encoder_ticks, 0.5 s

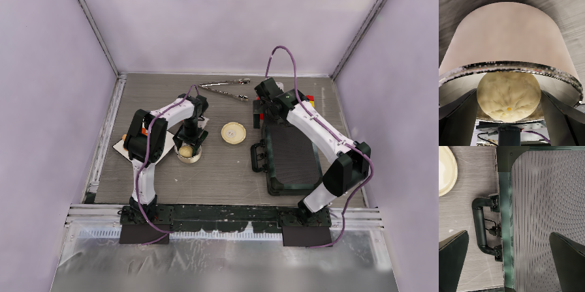R joints 32 92 86 -62 22 26, 314 -171 197, 49 -13 -86, -1 -99 15, 87. L joints -27 115 83 -66 0 -1, 270 169 53, -13 6 -99, -44 -90 0, 64. Camera -198 39 981, 47 -1 -88, 1 -100 1
2410,3093,3030,1340,2304,2339,87,1742,3358,2994,1297,2047,2041,64

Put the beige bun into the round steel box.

2410,3093,3030,1340,2304,2339,87,1743,3356,2981,1328,2049,2043,79
